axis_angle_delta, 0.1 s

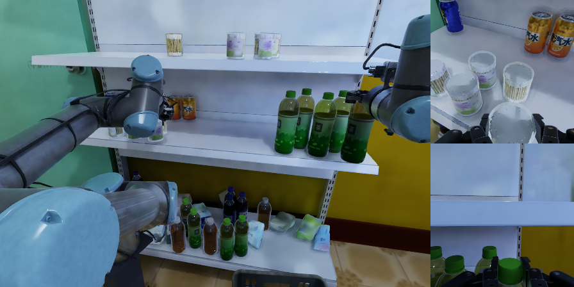R 478 -82 771, 97 24 -7, 24 -97 0, 31. L 287 557 636, 50 52 -69, 72 -70 0, 58. Camera -292 -57 908, 78 48 -40, 52 -86 -1

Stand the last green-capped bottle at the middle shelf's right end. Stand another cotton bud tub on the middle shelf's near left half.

right position: 6.6 -0.6 -1.2; rotation: -0.79 0.57 0.22 0.2; gripper: 0.0
left position: 2.1 3.3 -1.2; rotation: 0.01 -0.03 1.00 0.9; gripper: 1.8
